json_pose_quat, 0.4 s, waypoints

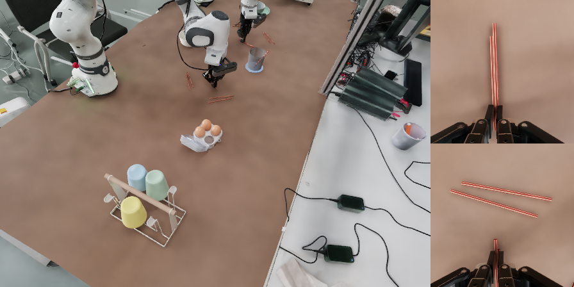R 466 -258 24, 0 -1 -100, -55 -84 0, 8. L 439 188 19, 0 0 -100, -19 -98 0, 8. Camera 848 -1139 871, -21 54 -82, 89 44 6
{"right": {"position": [0.466, -0.258, 0.024], "rotation": [0.003, 0.958, -0.287, 0.003], "gripper": 0.008}, "left": {"position": [0.439, 0.188, 0.019], "rotation": [0.001, -0.996, 0.094, 0.001], "gripper": 0.008}}

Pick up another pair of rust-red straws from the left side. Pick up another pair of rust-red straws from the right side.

{"right": {"position": [0.445, -0.156, 0.061], "rotation": [0.003, 0.921, -0.390, -0.002], "gripper": 0.007}, "left": {"position": [0.363, 0.168, 0.061], "rotation": [0.001, -0.950, 0.312, 0.003], "gripper": 0.007}}
